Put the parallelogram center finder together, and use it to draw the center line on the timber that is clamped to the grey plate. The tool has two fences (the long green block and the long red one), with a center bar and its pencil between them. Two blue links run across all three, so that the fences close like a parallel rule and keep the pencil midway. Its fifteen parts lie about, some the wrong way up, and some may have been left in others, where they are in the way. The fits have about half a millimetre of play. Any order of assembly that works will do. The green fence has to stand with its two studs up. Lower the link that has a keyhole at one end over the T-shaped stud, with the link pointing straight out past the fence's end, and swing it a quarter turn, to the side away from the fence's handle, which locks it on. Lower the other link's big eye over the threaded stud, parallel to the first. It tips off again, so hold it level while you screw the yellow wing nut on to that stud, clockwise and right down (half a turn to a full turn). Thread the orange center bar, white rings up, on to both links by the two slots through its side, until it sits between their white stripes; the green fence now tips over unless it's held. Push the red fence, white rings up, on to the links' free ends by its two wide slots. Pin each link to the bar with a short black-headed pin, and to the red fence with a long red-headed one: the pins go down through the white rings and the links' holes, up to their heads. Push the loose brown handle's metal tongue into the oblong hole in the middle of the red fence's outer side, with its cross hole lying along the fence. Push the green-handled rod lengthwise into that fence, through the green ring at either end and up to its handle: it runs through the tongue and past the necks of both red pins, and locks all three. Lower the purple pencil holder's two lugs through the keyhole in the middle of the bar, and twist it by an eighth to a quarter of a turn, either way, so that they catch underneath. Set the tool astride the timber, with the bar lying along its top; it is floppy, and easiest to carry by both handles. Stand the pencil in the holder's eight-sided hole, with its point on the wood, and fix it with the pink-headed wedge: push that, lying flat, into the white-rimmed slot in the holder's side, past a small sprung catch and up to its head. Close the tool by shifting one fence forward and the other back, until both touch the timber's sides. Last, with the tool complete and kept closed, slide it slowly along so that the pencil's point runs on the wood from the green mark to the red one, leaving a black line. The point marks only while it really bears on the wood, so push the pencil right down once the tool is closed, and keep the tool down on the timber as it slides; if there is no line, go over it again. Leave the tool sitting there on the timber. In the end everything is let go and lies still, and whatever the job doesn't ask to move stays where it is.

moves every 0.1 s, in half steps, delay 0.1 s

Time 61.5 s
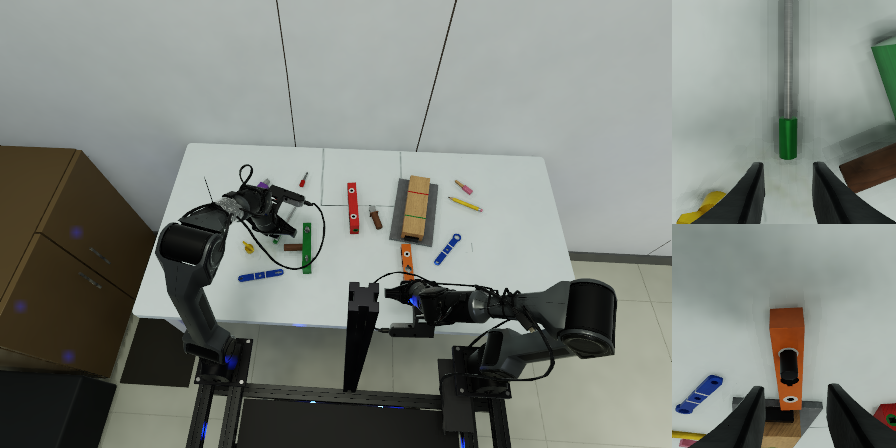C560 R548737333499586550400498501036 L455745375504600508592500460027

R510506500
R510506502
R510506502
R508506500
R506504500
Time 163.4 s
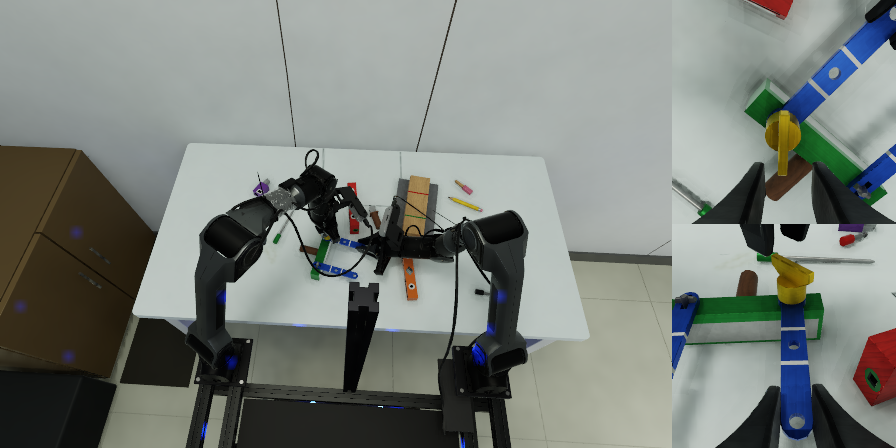C560 R515745367416547526530501595018 L491734372499600497544498410026

L508496510504500496500
L506496506
L504496504
hold
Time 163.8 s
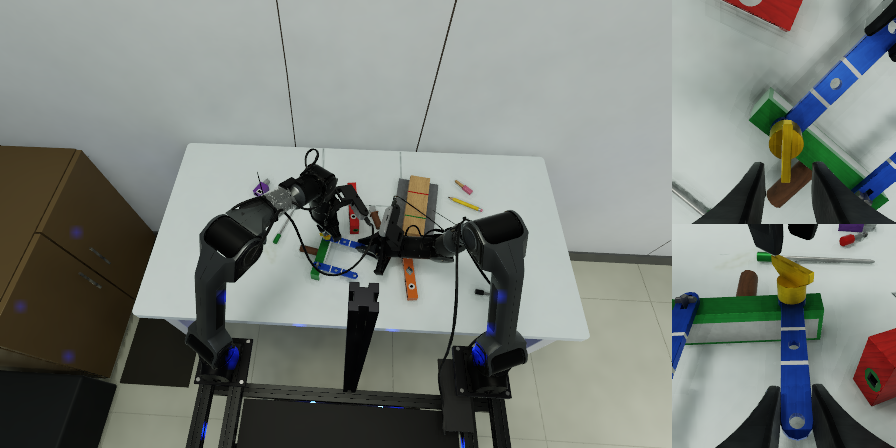C560 R515745367416547526530501595018 L492733374501600498544498410026

hold
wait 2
L504510500500504502494
L506518500502508504494
L508522500502512504500
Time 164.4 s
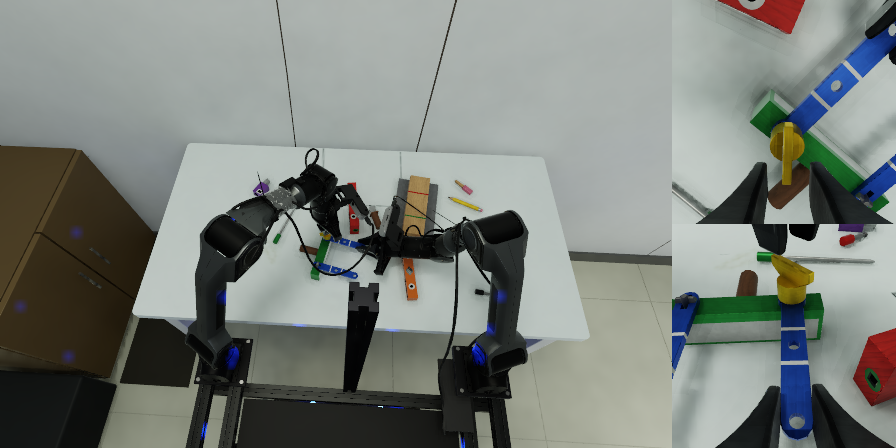C560 R515745367416547526530501595018 L492734374501600499543498410022

L506516498502510504500
L502516498500508504500
L498518498
L496518498
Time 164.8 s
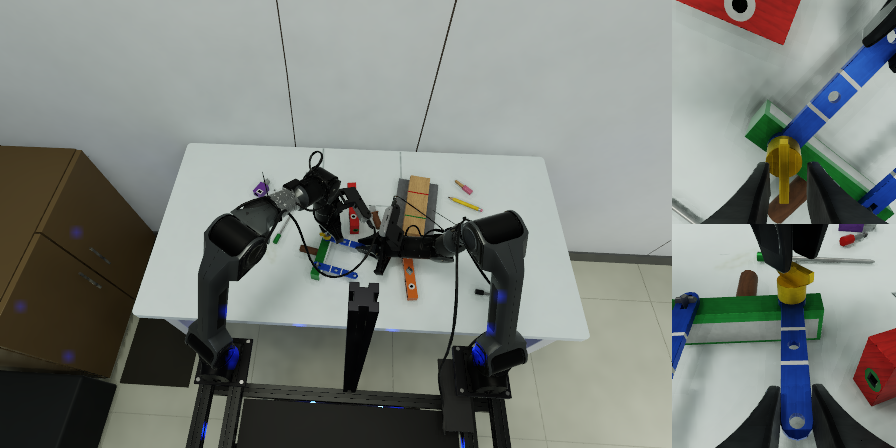C560 R515745367416547526530501595018 L494736374501600499540498409021

L494520498
L492522498
L492518496500502504490
L492512496500502504490
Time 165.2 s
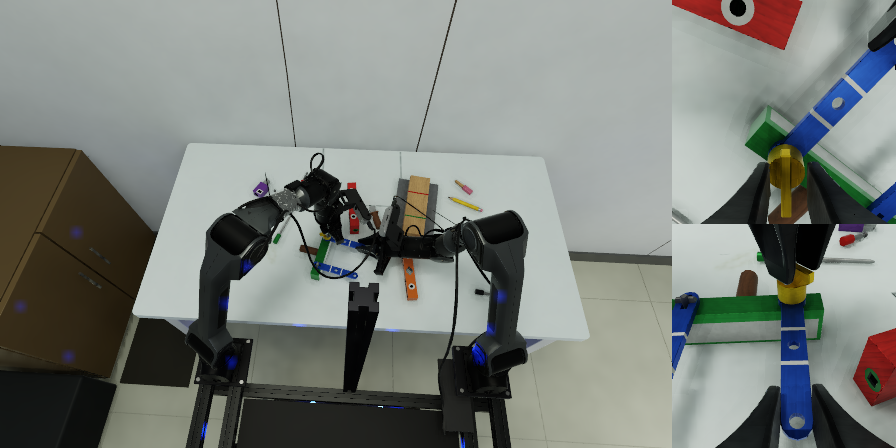C560 R515745367416547526530501595018 L494738374501600499540499408018

L490508496500502504495
L490506496
L490506496
L492506496
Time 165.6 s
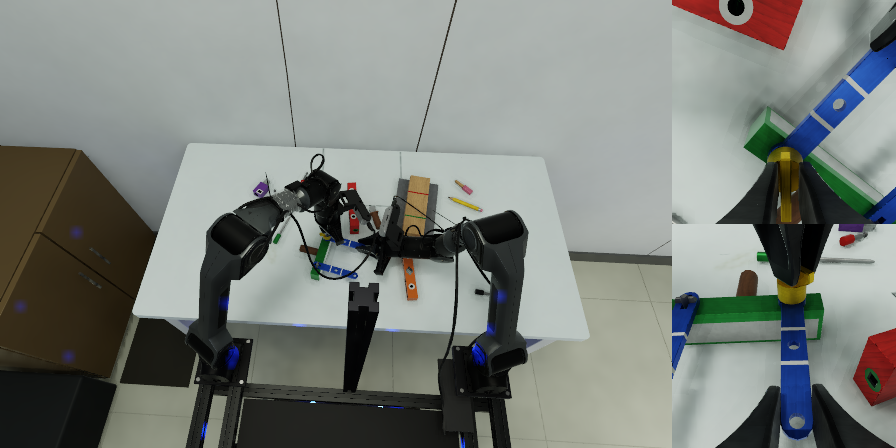C560 R515745367416547526530501595018 L494739374501600499540499408011

L494504498500522504500
L496502498502540504500
L498502498502560502500
L498502498500568502500
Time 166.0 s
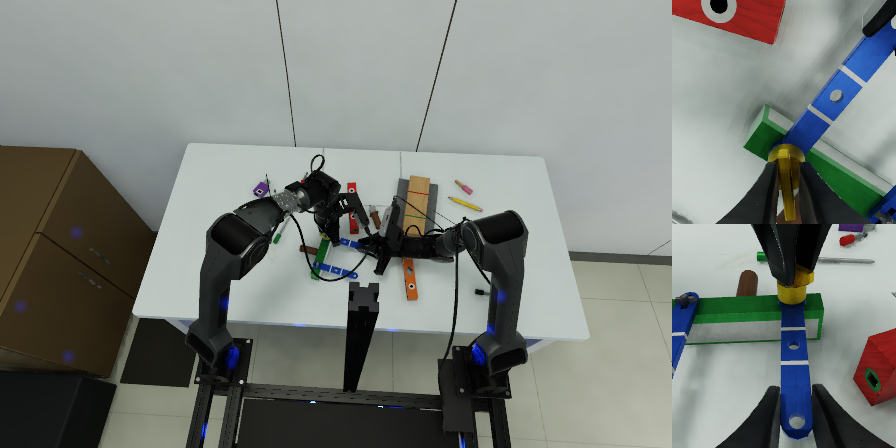C560 R515745367416547526530501595018 L493739374500600499527499404011

L500500498500572502500
L498500500500574502500
L498500500500570502500
L498498500500566502500
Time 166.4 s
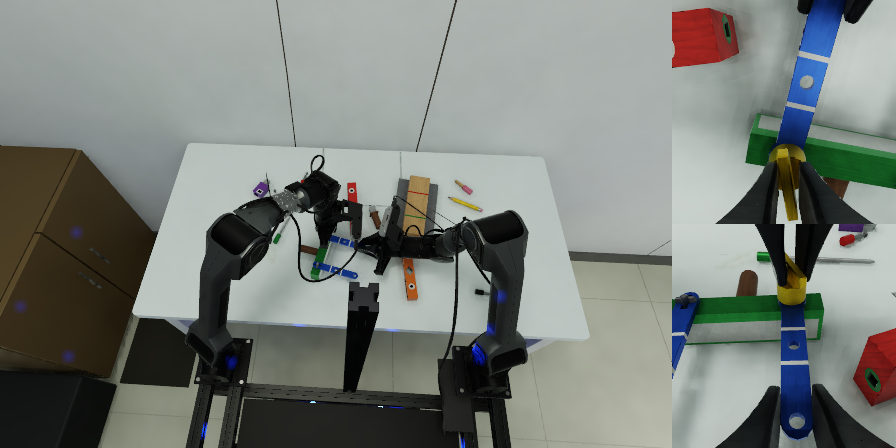C560 R515745367416547526530501595018 L493740374499600500487500401011

L500498500500542500500
L500498502500520500500
L500498502
hold
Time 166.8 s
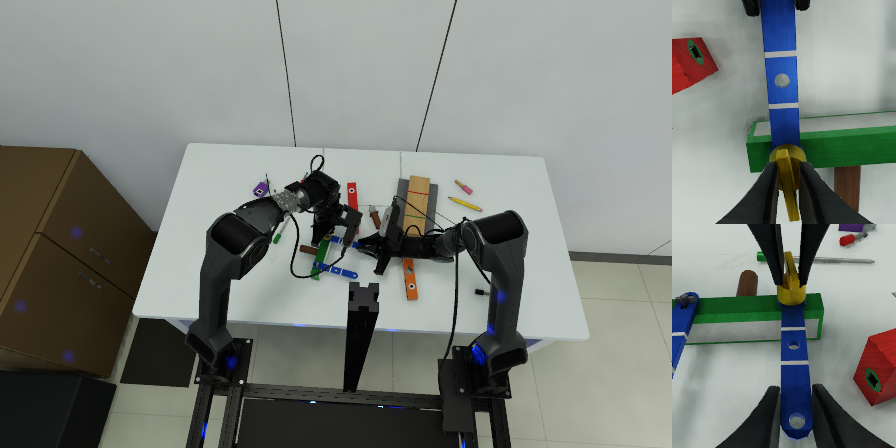C560 R515745367416547526530501595018 L494740374499600500464500407011

hold
hold
hold
hold
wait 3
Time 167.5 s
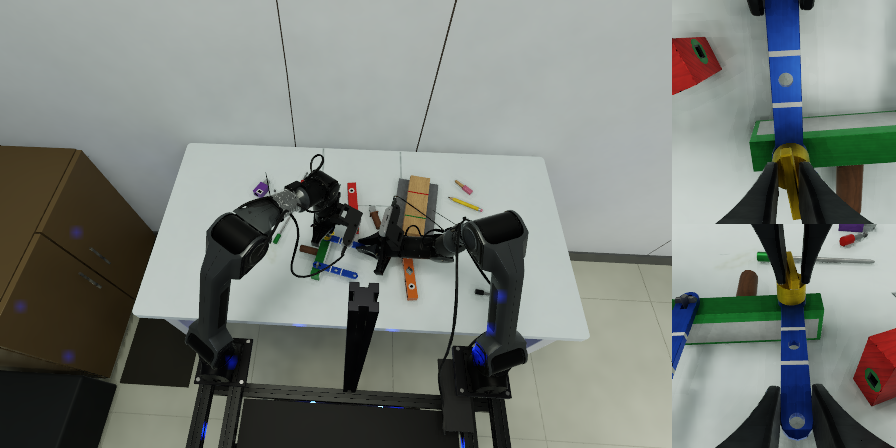C560 R515745367416547526530501595018 L494740375499600501464500407011

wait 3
L498500500500524500500
L498500500500548500500
L498500500500562502500
L498500498500564502500
L498500496500558500500
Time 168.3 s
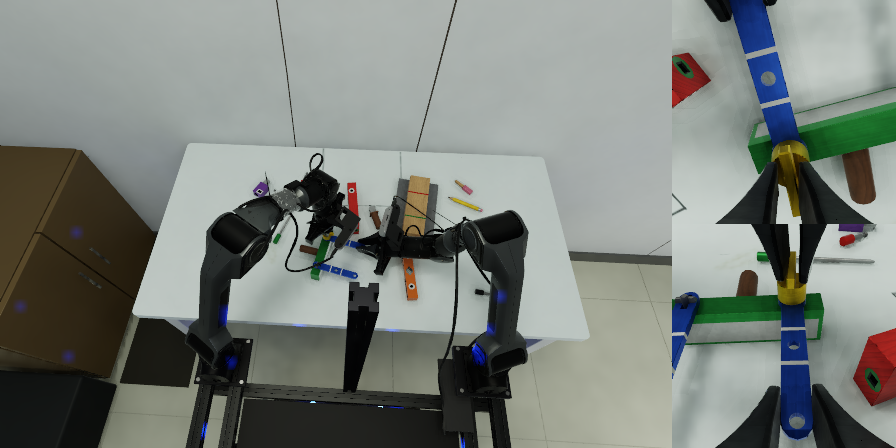C560 R515745367416547526530501595018 L493739375499600501443500418011

L498500498500550500500
L498500498500542500500
L498500498500536500500
L500500498500522500500
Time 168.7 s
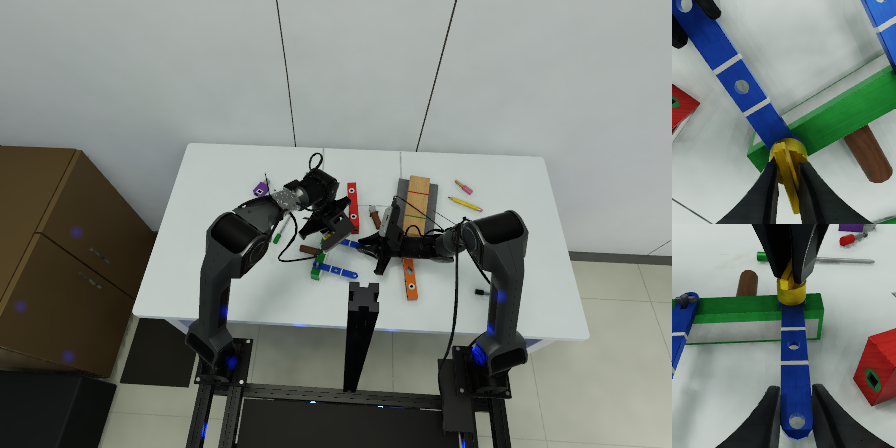C560 R515745367416547526530501595018 L493739375499600501423500437011

L500500498500512500500
hold
hold
L500500496498508500500
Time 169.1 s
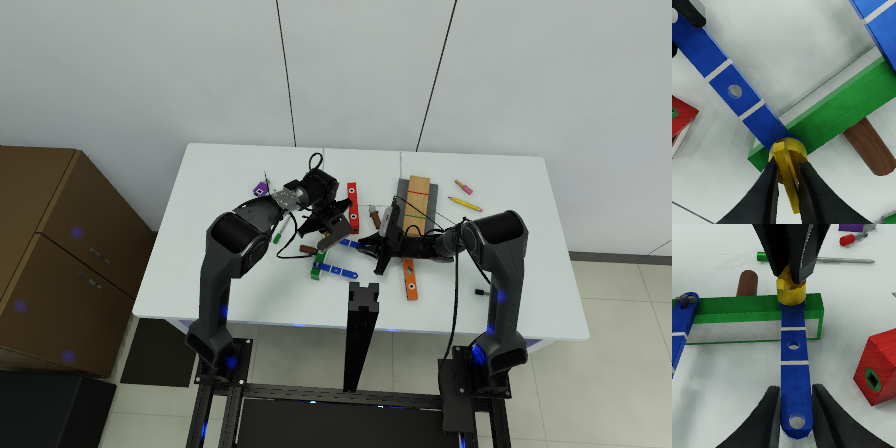C560 R515745367416547526530501595018 L493739375499600501418500442011

L500502496500516500500
L500502496500520500500
L500502496500520500500
L500502496498514500500
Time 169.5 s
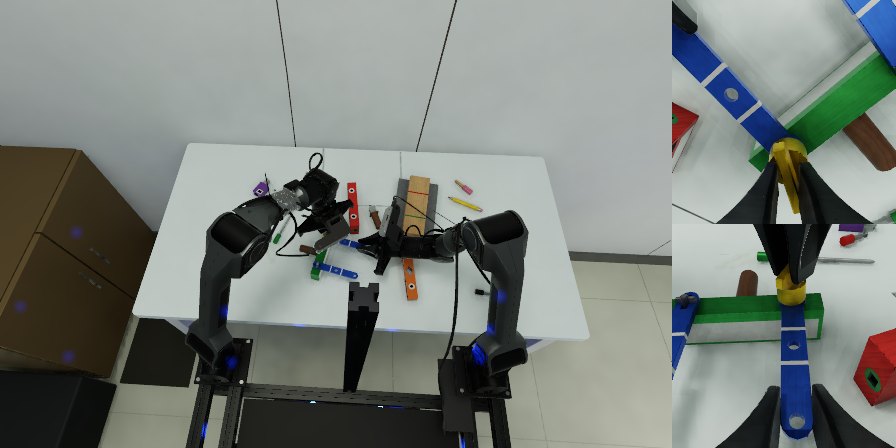C560 R515745367416547526530501595018 L493739375500600501414500448011

L500502496498508500500
L500502496
L500502496
L500502496
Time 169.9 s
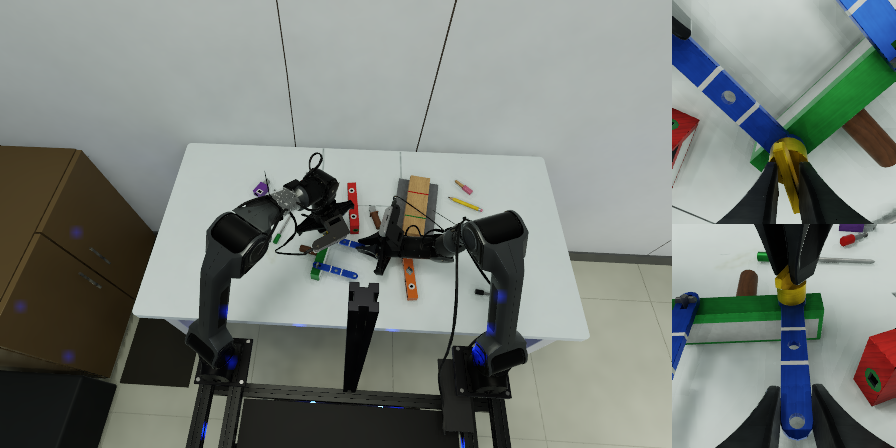C560 R515745367416547526530501595018 L493739375500600501412500452011

L500502496
L500502496
L500502496
hold
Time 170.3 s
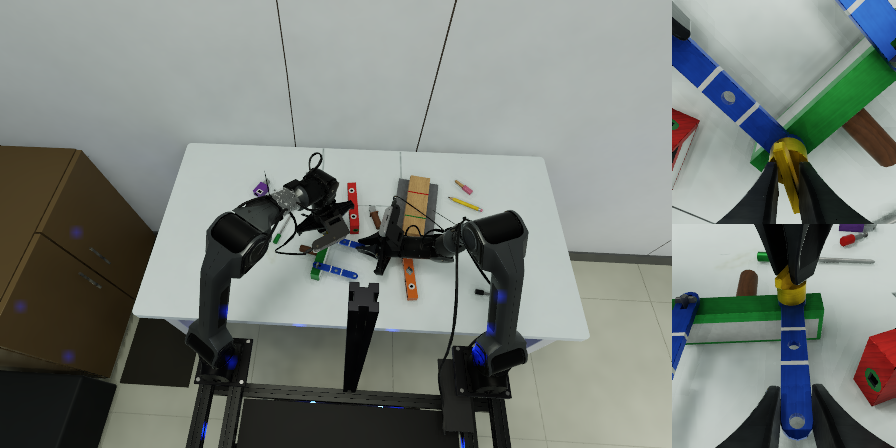C560 R515745367416547526530501595018 L493739375500600501412500452011

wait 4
R500500500500500500514 L500500498500500500514
R500500500500500500512 L500500498500500500514
R516492495500500500509 L502482500502500500507
R532484490 L502462502
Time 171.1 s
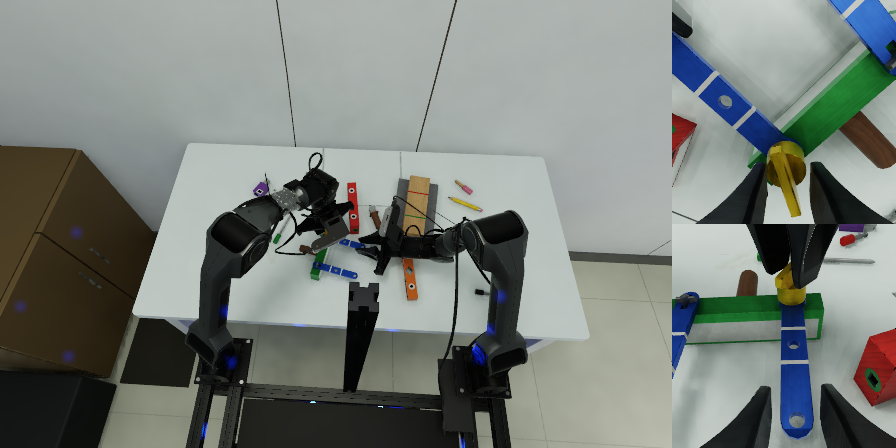C560 R515745367416547526530501595028 L493740374499600500412499453024

R543478486498504496500 L484444501506500500500
R549474482498508494500 L466430502512500501500
R543480482497514488500 L442444495514500503500
R539490482495520482500 L421468486516500505500
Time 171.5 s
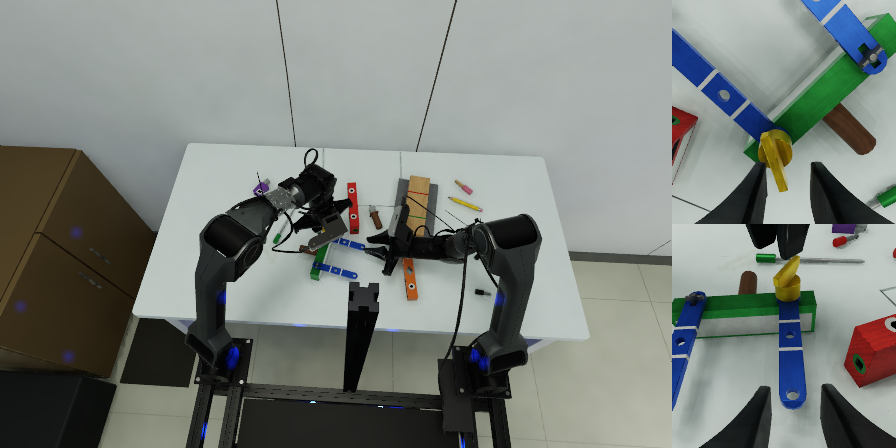C560 R521741365417548528532502595028 L491733373499600501412500453024

R533496484493522480500 L413486484516500507500
R534498490493526480520 L417490486518502505500
R531500488491526480520 L421490486520502505500
R531500488491526480510 L425490486520502505500
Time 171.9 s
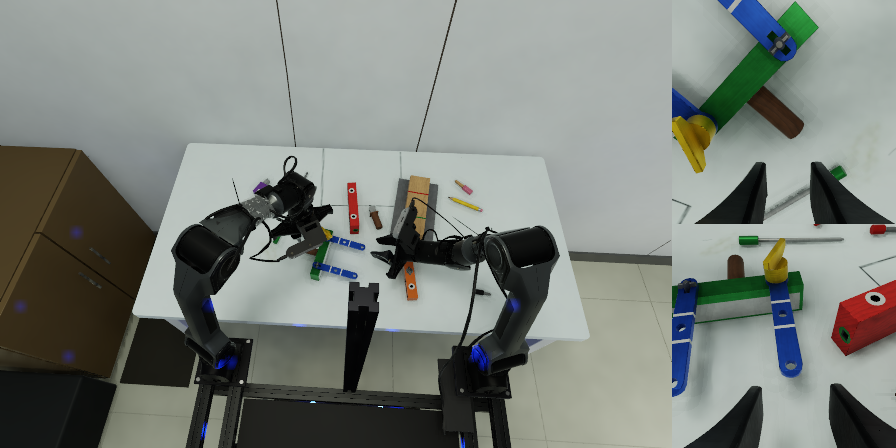C560 R527739363425556535543500590043 L477730366495600504412497453024

R533502486489528483500 L427486479522502505500
R533502484489530483500 L429482473522504505500
R531504484489528483500 L435478473522504505500
R535504482487532483500 L447468473522502505500
